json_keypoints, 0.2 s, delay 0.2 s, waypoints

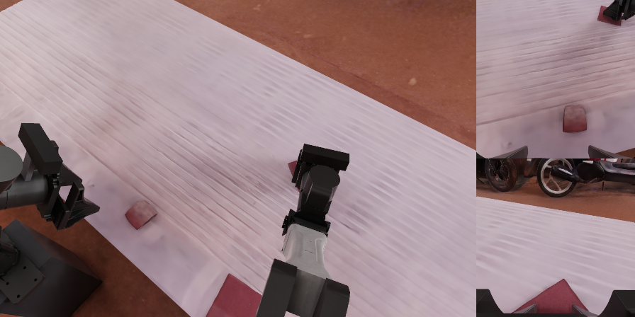R 607 -103 13, 89 36 -28, 38 -93 0, 43. L 200 202 132, 73 -16 -66, -21 -98 0, 74. Camera 183 -193 698, 41 32 -86, 62 -79 0
{"right": {"points": [500.5, -146.5, 46.2, 595.4, -73.9, 12.6, 619.2, -132.4, 12.8]}, "left": {"points": [111.8, 221.2, 211.4, 189.7, 156.0, 132.2, 209.8, 247.8, 132.2]}}

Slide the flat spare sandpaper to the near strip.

{"right": {"points": [419.1, -119.6, 28.6, 504.8, -42.5, -17.3, 532.5, -99.1, -17.3]}, "left": {"points": [111.6, 219.4, 212.5, 189.8, 155.1, 132.7, 209.5, 247.0, 133.4]}}
